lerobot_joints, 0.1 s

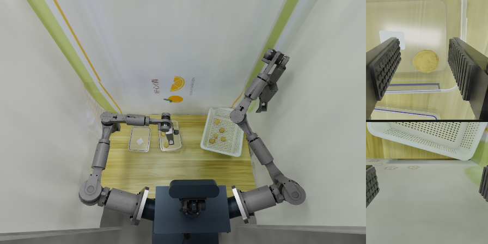R joints -158 -100 -14 -65 93 -129 52, 475 -383 409, -1 1 -100, 100 0 -1, 81. L joints 2 79 -13 -90 -86 81 -9, 402 96 111, 1 -5 -100, -99 -11 0, 44. Camera -97 45 1324, 46 -2 -89, -2 -100 1
{"right_j1.pos": -158.1, "right_j2.pos": -100.0, "right_j3.pos": -14.2, "right_j4.pos": -64.9, "right_j5.pos": 93.0, "right_j6.pos": -128.6, "right_j7.pos": 51.5, "right_grip.pos": 100, "left_j1.pos": 2.4, "left_j2.pos": 79.1, "left_j3.pos": -12.9, "left_j4.pos": -90.4, "left_j5.pos": -86.4, "left_j6.pos": 80.7, "left_j7.pos": -8.7, "left_grip.pos": 54}

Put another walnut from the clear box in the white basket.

{"right_j1.pos": -158.1, "right_j2.pos": -100.0, "right_j3.pos": -14.2, "right_j4.pos": -64.9, "right_j5.pos": 93.0, "right_j6.pos": -128.6, "right_j7.pos": 51.5, "right_grip.pos": 100, "left_j1.pos": 6.5, "left_j2.pos": 76.5, "left_j3.pos": -13.8, "left_j4.pos": -93.6, "left_j5.pos": -83.3, "left_j6.pos": 83.4, "left_j7.pos": -10.1, "left_grip.pos": 54}
